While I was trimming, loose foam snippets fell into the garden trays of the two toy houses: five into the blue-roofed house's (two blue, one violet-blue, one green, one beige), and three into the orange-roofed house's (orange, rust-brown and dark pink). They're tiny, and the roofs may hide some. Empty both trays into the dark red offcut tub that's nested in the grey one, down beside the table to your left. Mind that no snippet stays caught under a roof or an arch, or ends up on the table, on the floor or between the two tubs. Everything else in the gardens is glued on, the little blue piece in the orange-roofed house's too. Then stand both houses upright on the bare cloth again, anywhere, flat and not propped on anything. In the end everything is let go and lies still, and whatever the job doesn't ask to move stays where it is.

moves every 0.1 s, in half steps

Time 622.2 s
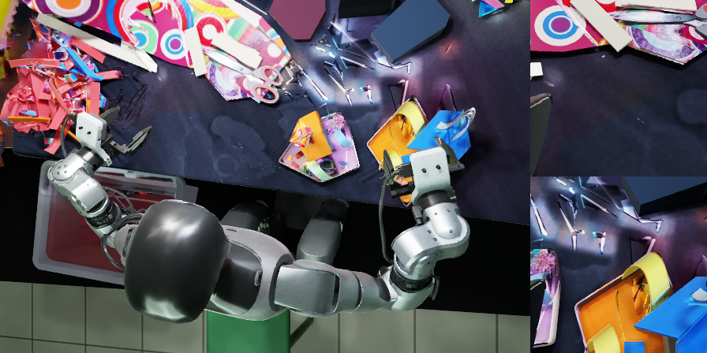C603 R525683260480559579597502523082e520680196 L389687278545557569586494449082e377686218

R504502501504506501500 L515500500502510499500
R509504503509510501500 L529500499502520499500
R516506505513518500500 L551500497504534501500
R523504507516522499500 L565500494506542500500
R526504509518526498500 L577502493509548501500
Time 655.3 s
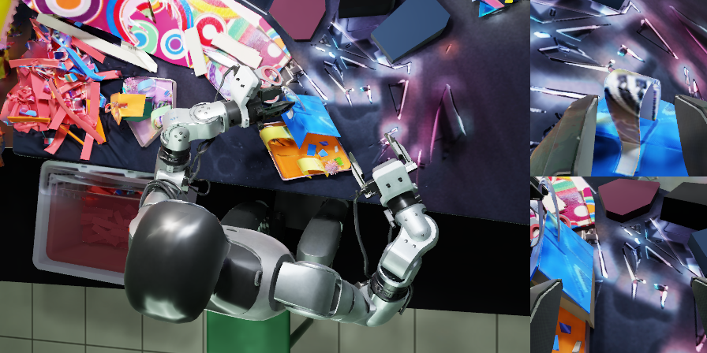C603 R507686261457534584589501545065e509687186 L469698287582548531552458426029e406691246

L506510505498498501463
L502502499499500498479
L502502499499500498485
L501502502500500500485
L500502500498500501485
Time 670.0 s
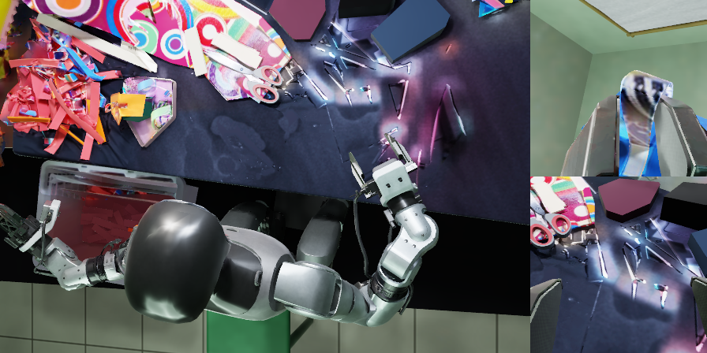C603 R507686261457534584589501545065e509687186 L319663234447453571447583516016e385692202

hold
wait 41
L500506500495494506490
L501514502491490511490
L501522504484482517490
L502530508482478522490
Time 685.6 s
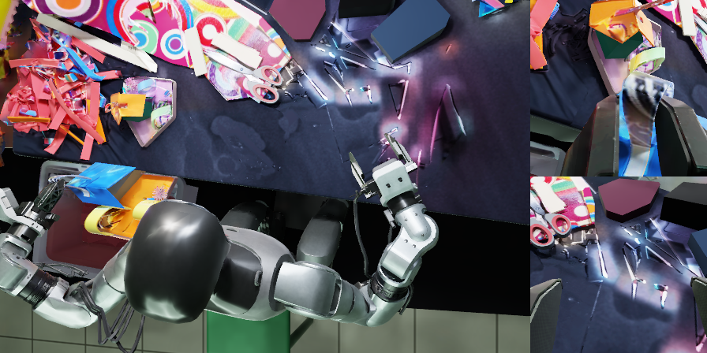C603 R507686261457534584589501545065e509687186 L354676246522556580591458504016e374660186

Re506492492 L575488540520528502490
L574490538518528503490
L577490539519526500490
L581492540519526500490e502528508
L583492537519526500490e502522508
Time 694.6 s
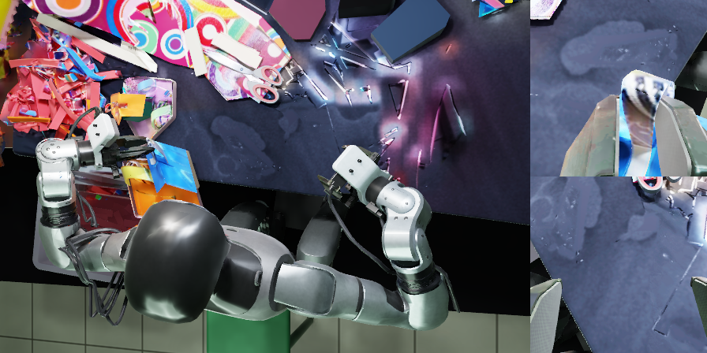C603 R490685253435563542564517575065e526666194 L399686262572568514544471415016e366662213

L465498461497514543490e497448478
L465496463497516543490
L467492466500516542490
L464496465497514543490
L460500464497514543490
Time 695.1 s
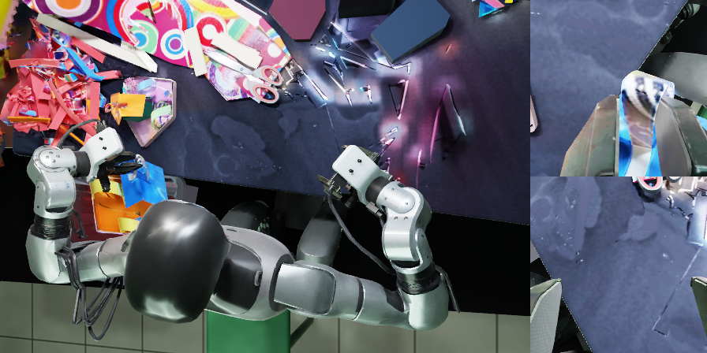C603 R490685253435563542564517575065e526666194 L390687253545589504546481413016e366653208

L457502463495514544490
L453502464495516544490
L451502465495516544490
L441502466494518542490
L434502464492520540490
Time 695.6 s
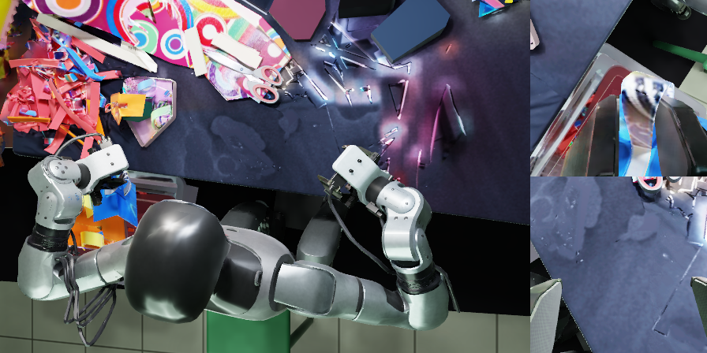C603 R490685253435563542564517575065e526666194 L379690245514599496543490410016e368645203

L428504464487522540490
L425504467485524540490
L425506467483524541490e515458487
L423508467481522539490e517454493
L450502480487514525490
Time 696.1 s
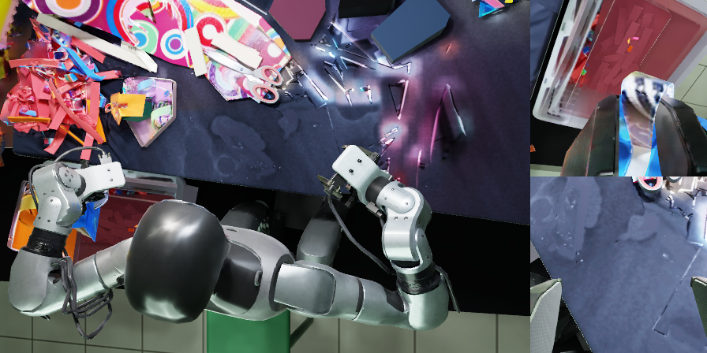C603 R490685253435563542564517575065e526666194 L364693238484597484531490405016e370638200

L455498489492514521490
L455500485490512522490
L449502476487512525490e514466504
L465500482491508518490e513466507
L471496486493506513490
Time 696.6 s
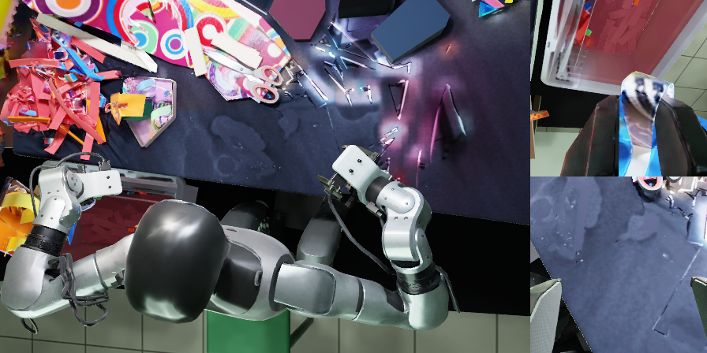C603 R490685253435563542564517575065e526666194 L356694236468593482524489403016e372633201

L477496494497506511490
L475496487493504513490
L474496485493502513490
L481498485492502509490
L481498485492502509490e506484506
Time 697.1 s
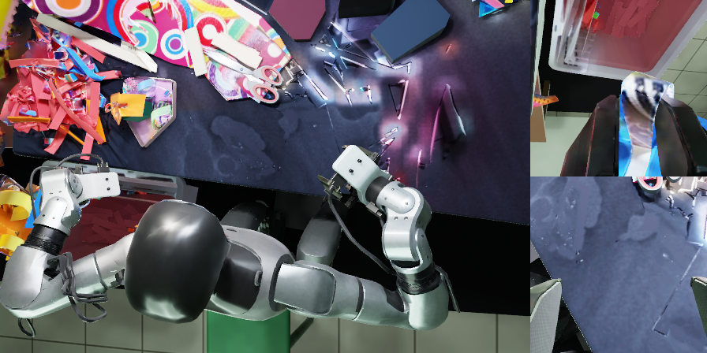C603 R490685253435563542564517575065e526666194 L352694235460590482521490403016e372632202

L481498485492502509490e508482506
L483496486494502508490
L487496492495502506490
L489496491495502504490
L492496488494500502490
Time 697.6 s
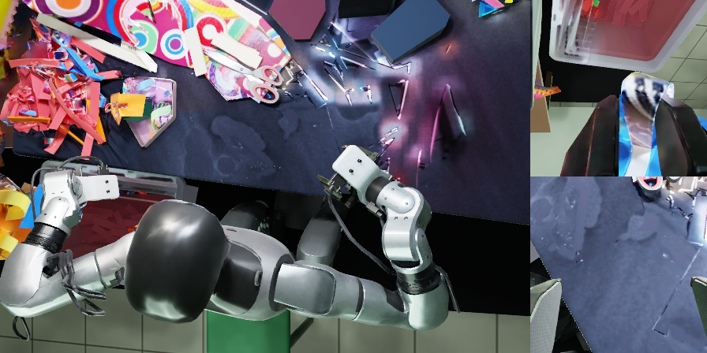C603 R490685253435563542564517575065e526666194 L350695235456588482518490402016e373631203

L495494489
L493494490494496502490
L493494490494496502490
L493494490
L495494491
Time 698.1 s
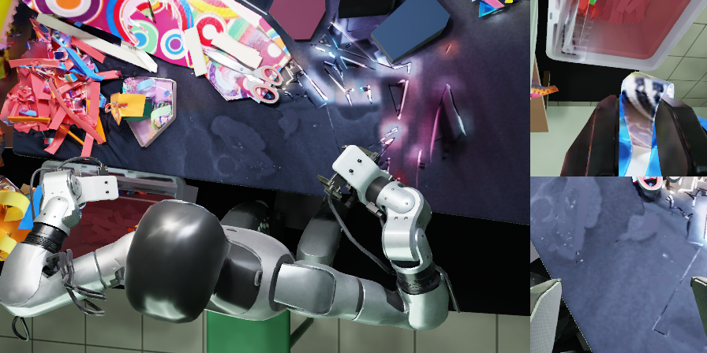C603 R490685253435563542564517575065e526666194 L349694234456588481519488403016e373630203

L498496494
hold
hold
hold
hold
L489502491509502503490
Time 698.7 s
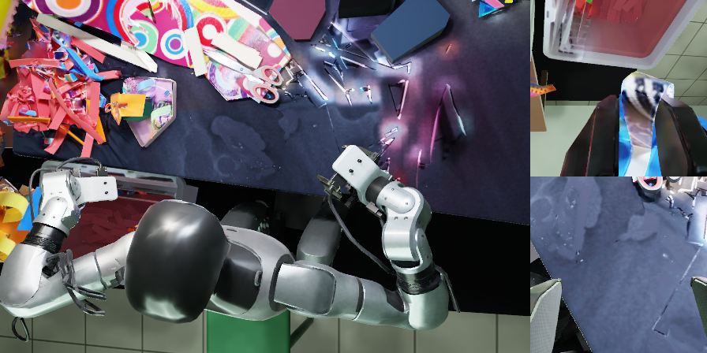C603 R490685253435563542564517575065e526666194 L348694233456587481520488403016e374630201

L476504484517504507490
L465508473527510513490
L462514472531518513490
L461514468534520517490
L466516473530522516490
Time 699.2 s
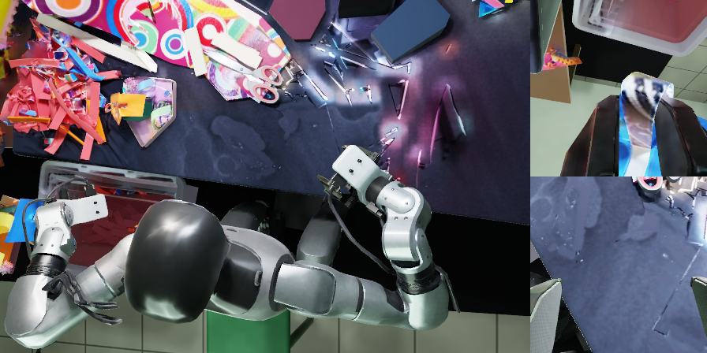C603 R490685253435563542564517575065e526666194 L339694227445583503513513402016e379629191

L480514483520516511490
L484512488518514511490
L482508489519512515490
L481506485517510516490
L486506490512508511490
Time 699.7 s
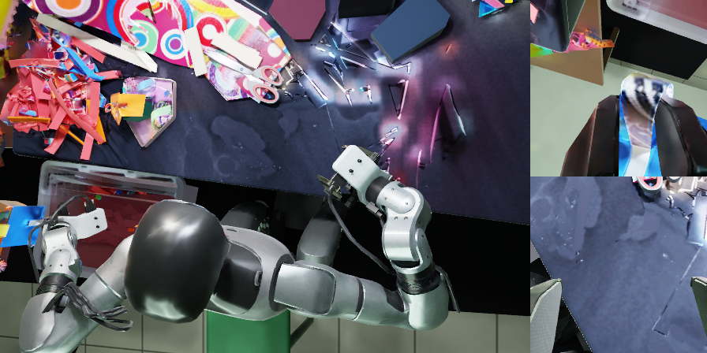C603 R490685253435563542564517575065e526666194 L335696224438576521503528404016e382631184

L489504493512506511490
L489502493514506512490
L489502493515506514490
L489504493513508515490
L492502496509506510490
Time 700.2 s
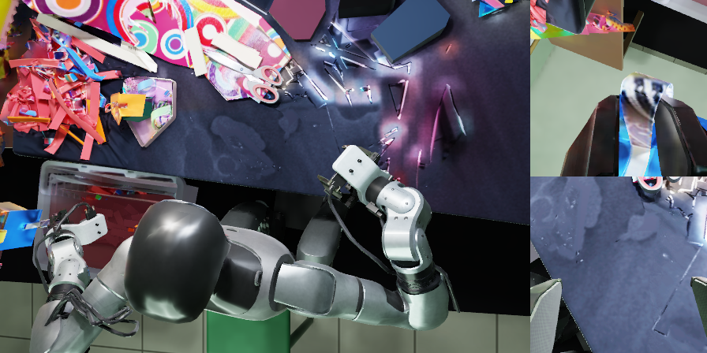C603 R490685253435563542564517575065e526666194 L333696223433567531496538408016e384635180

L494500495514506517490
L496498499522508525490
L497498499527510533490e517558466
L501500502526510536490e517564467
L501498502524508538490
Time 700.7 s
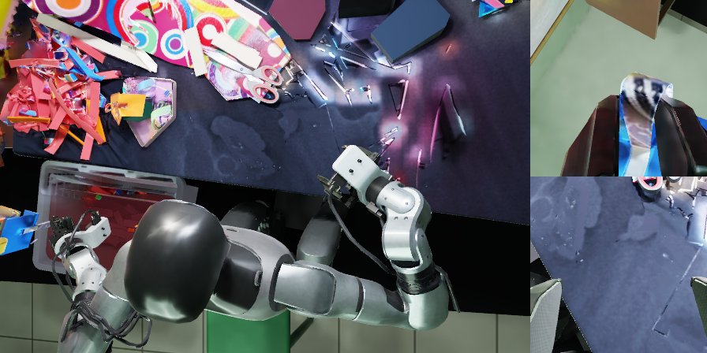C603 R490685253435563542564517575065e526666194 L331696222422546544484553417016e387646174

L503496503523508539490
L503492503521506540490
L503492501519504542490
L504490505517504543490
L503490503516502545490
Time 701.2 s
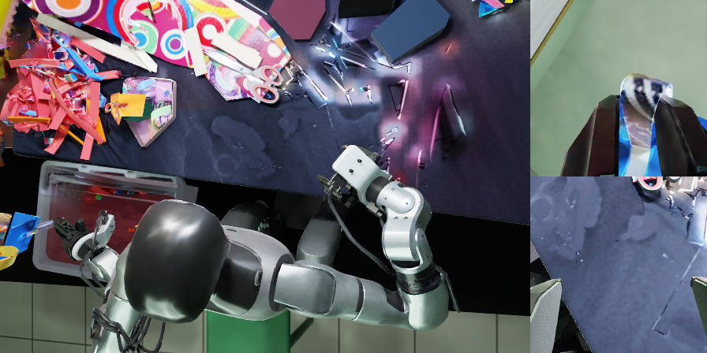C603 R490685253435563542564517575065e526666194 L330696221414513548468560426016e390661172

L504488505509504531490
L504490505503504516490
L504490507498506507490
L504492507499504504490
L505492509
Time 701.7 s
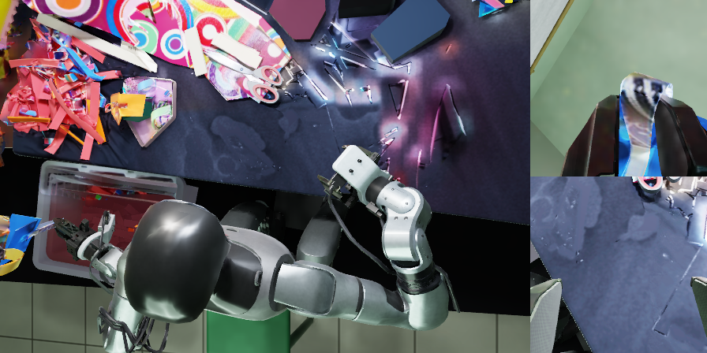C603 R490685253435563542564517575065e526666194 L330696221413504549462558428016e391667173

L503492510
L502494508
L502494506
L501496504
hold
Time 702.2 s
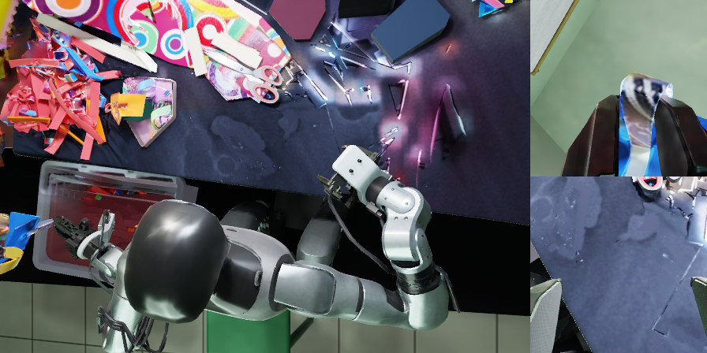C603 R490685253435563542564517575065e526666194 L331695222413503550461558428016e391667173

hold
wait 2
L500500500541500477490
L500500500581498452490
L499502498613496432490
L500498506621498431490
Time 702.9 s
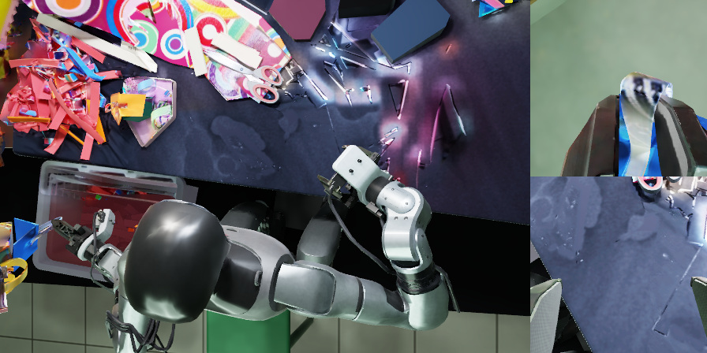C603 R490685253435563542564517575065e526666194 L331696221413504549482590461016e396669171

L500494508624498432490
L499492509625498432490
L498492507625498432490
L497492503624496432490
L499480503586500440490
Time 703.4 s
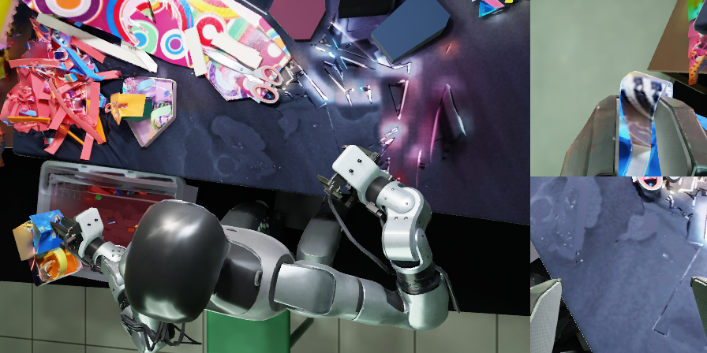C603 R490685253435563542564517575065e526666194 L331696222413505550531584544016e402672171

L501468504547508448490
L505460509521516454490
L510458518517518453490
L512460517514514452490
L514458517512514452490
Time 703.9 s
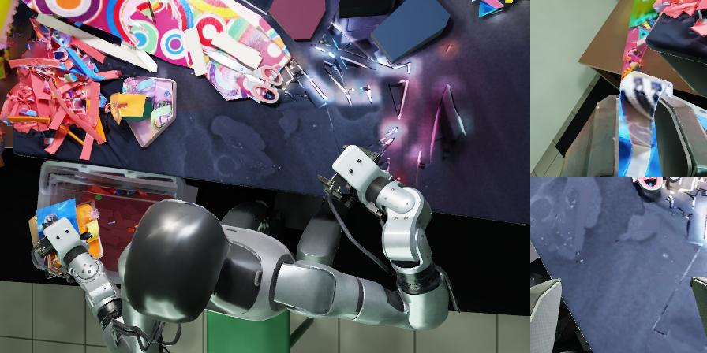C603 R490685253435563542564517575065e526666194 L332689223424528559561561550016e401661168

L516456518512514452490e492442496
L519454519512512452490e490440501
L521452521510512451490
L524452524506512452490
L529450527506512452490
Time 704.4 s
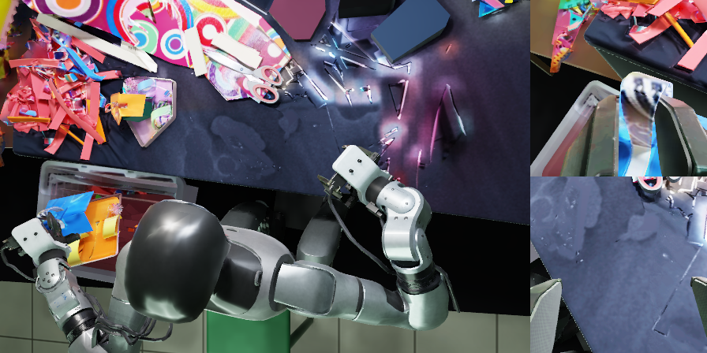C603 R490685253435563542564517575065e526666194 L338681227446551567584534542016e398645169

L529448525505510455490
L534448529505512455490
L538448534505514455490
L547452542506518458490
L553456549507522460490
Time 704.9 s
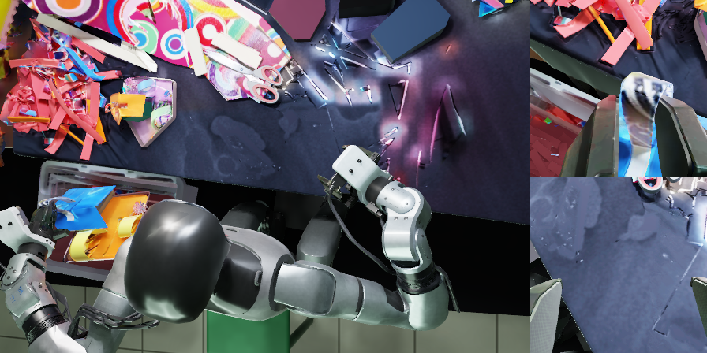C603 R490685253435563542564517575065e526666194 L348673234476568570596505529016e395631175

L558466553513526467490e479494513
L560474557518530471490e474516504
L537480539518520484490
L536482541519520486490
L540484548524524484490
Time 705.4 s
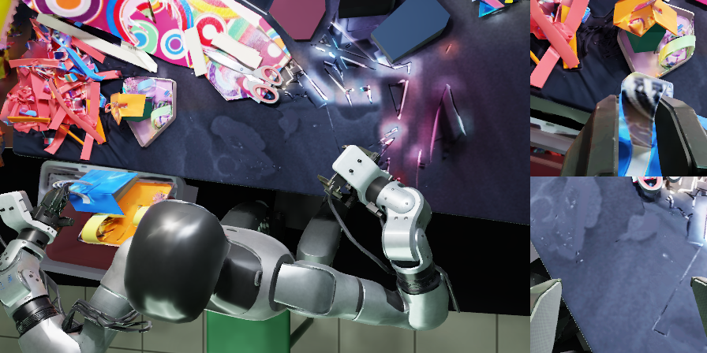C603 R490685253435563542564517575065e526666194 L359671244502564576599486509016e390632177

L534484542521520487490
L534484542525520486490
L542484548528522483490e469548501
L554484561533530477490e456560507
L556486558530530476490
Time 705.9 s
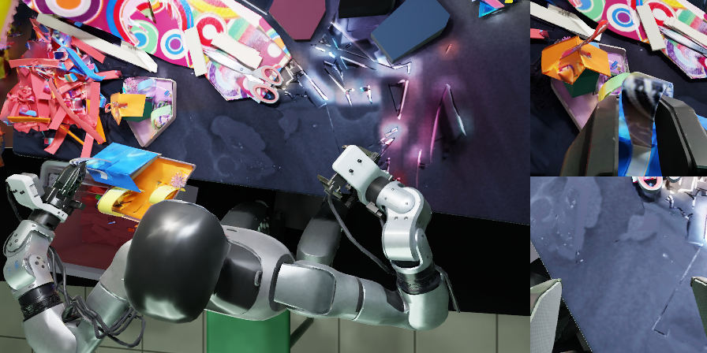C603 R490685253435563542564517575065e526666194 L370670255527548583595474485016e383640179

L553488555526530475490
L553488555527528473490
L553486555527528471490
L555484556526528469490e459560544
L557486556523528468490e462562552
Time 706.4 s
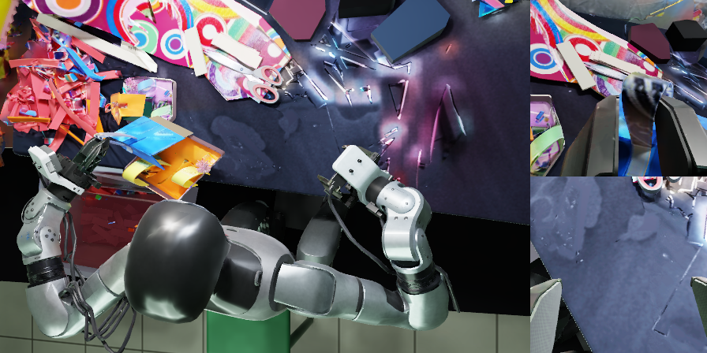C603 R490685253435563542564517575065e526666194 L385669268555526579581462456016e373650188

L556488552520528469490
L533496534511518480490
L535492533512516479490
L545488538515520474490e484540551
L547484536513520475490e486542550
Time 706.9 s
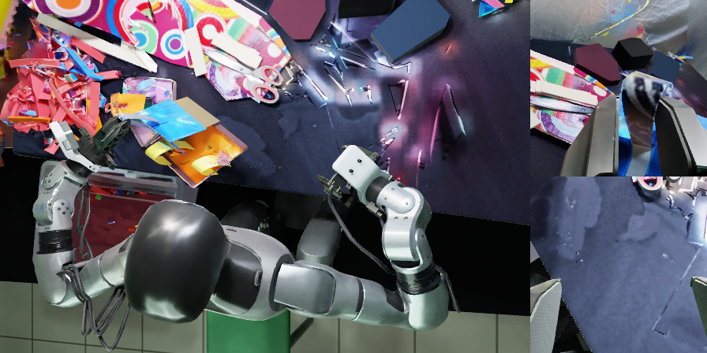C603 R490685253435563542564517575065e526666194 L396668276572510569565455439016e368658199

L546490534509518476490
L554498533506520479490
L562490539510522478490
L565490534507518481490
L568490529505514484490e504534553
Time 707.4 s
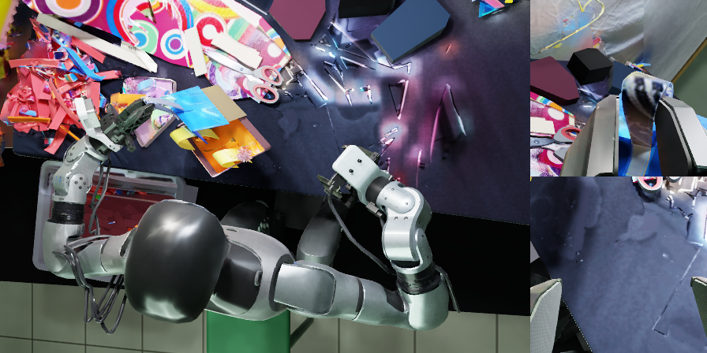C603 R490685253435563542564517575065e526666194 L410669283583499556549450428016e366662211

L575490527503514484490e506540555
L558494518503512489490
L560512511494510502490
L566510511494508508490
L583504512495510512490e512516551
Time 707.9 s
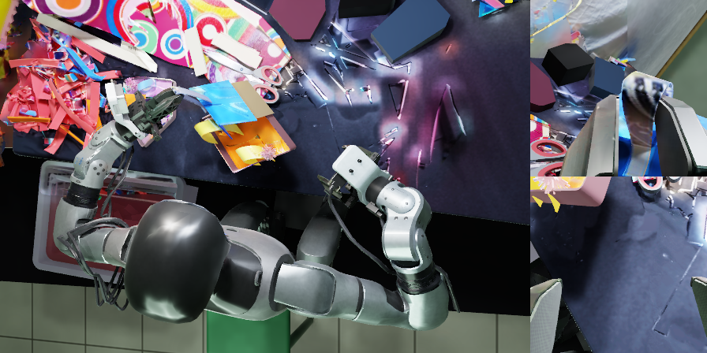C603 R490685253435563542564517575065e526666194 L424671287587500550543449425016e367667220

L559500509495506506490e512522538
L561512506491504511490
L565522507489504520490
L580520507490506522490
L558516503490504514490e521518546
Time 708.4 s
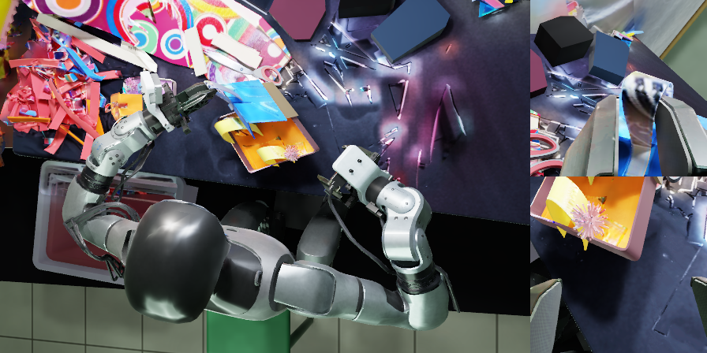C603 R490685253435563542564517575065e526666194 L438675288587515546547451427016e371669231

L557524501488504514490e527526546
L564526503489506518490
L575526506491508526490
L551524503491504518490
L551528501490504516490e543522543
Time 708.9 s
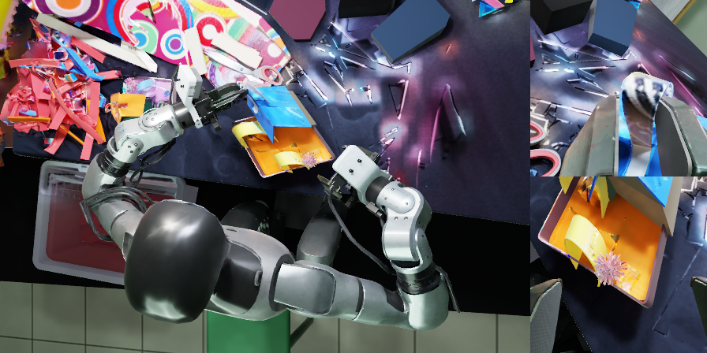C603 R490685253435563542564517575065e526666194 L451682288585532541552453429016e378674242

L558528503490504516490e552526547
L575526506493508519490
L549522508497504516490
L543526503499506511490
L539524505500506508490
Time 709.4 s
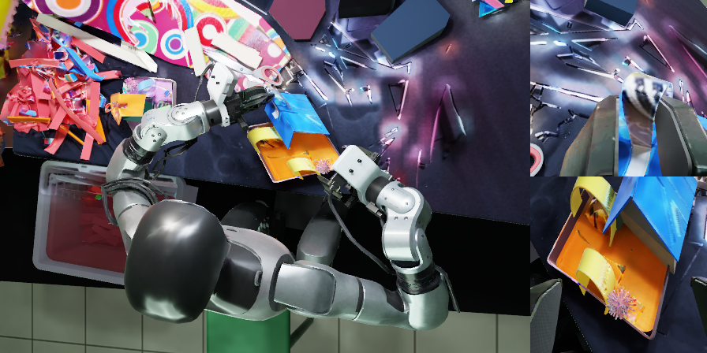C603 R490685253435563542564517575065e526666194 L462691288582545535554454430016e388679249

L543518503504508505490
L535512506504506505490e538514515
L531506505505506503490e533512513
L527496506504504501490
L518494511
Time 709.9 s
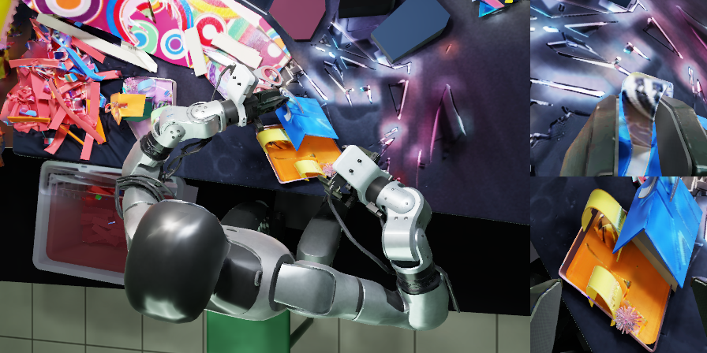C603 R490685253435563542564517575065e526666194 L468698287581549532554457428016e394682250

L519486507505504496490
L514488506505504496490
L509492508
L508496506
L508500506
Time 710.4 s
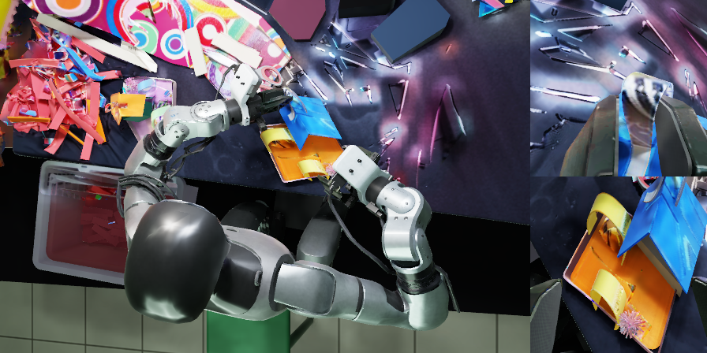C603 R490685253435563542564517575065e526666194 L469698287583547531552456427016e395682251

L506502505
L505502503
hold
hold
hold
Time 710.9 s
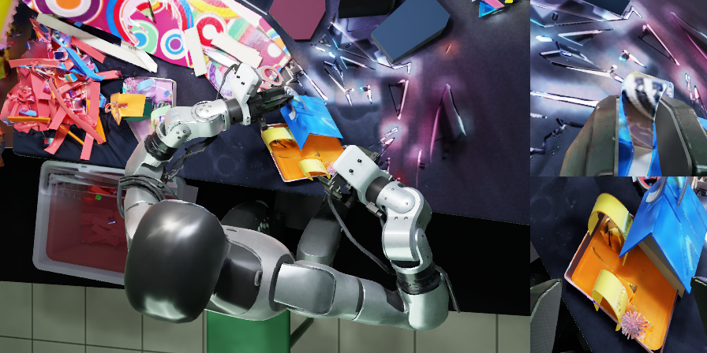C603 R490685253435563542564517575065e526666194 L470698288583546532552456427016e395683250

hold
L502500499501502504540
L502500499501500502540
L503490503501500497540
L506480506502498493539
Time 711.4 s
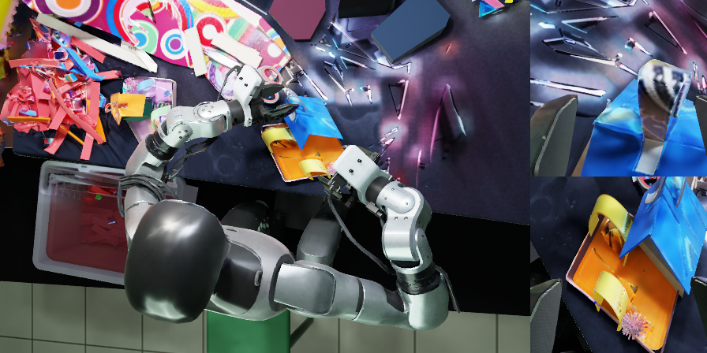C603 R490685253435563542564517575065e526666194 L469701287581550531554458427063e395683251

L504484505503500495525
L503486503501500496512
L503490501
L503494501
L500500500
